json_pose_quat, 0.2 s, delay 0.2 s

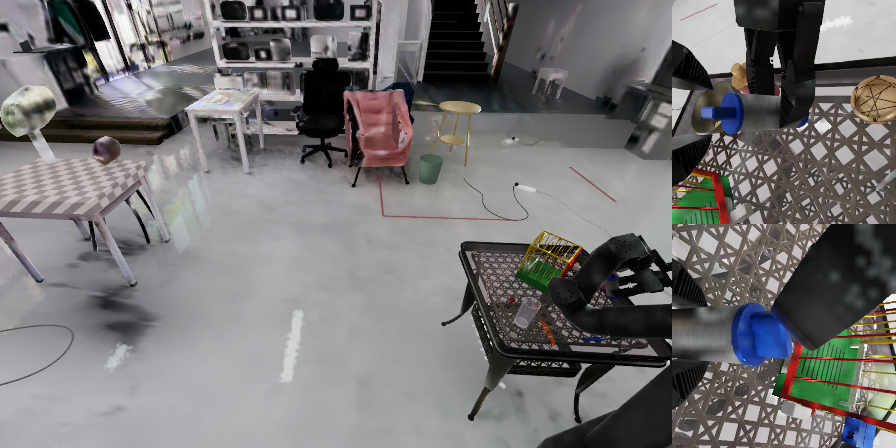R 348 -143 88, 45 56 -69, 75 -66 -6, 41. L 371 -106 185, 32 -48 -81, 29 87 -40, 38. Camera -163 1197 1055, 77 -23 -59, -29 -96 0
{"right": {"position": [0.348, -0.143, 0.088], "rotation": [0.184, -0.844, -0.367, -0.345], "gripper": 0.041}, "left": {"position": [0.371, -0.106, 0.185], "rotation": [0.195, 0.105, 0.947, -0.234], "gripper": 0.038}}

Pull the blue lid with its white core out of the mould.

{"right": {"gripper": 0.000}, "left": {"position": [0.373, -0.112, 0.171], "rotation": [0.192, 0.107, 0.947, -0.235], "gripper": 0.037}}
